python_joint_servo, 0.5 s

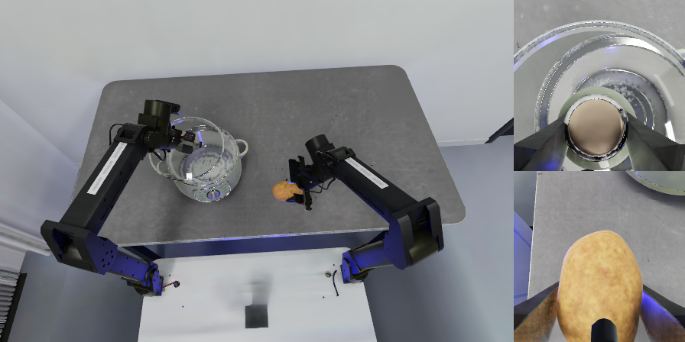R joints 20 81 56 -49 -31 -65, 238 -127 118, 2 57 -82, 100 -4 -1, 58. L joints -16 87 84 -51 1 2, 380 184 227, 53 -18 -83, -33 -94 0, 44. Camera -125 -25 929, 48 -1 -88, -6 -100 -2
right.servo_j([0.346, 1.408, 0.972, -0.858, -0.538, -1.131])
right.gripper.move(0.058)
left.servo_j([-0.272, 1.514, 1.462, -0.884, 0.010, 0.037])
left.gripper.move(0.044)

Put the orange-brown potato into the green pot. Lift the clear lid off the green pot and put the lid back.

right.servo_j([0.492, 1.441, 1.180, -0.876, -0.434, -0.804])
right.gripper.move(0.018)
left.servo_j([-0.104, 1.442, 1.400, -0.903, 0.088, 0.149])
left.gripper.move(0.000)
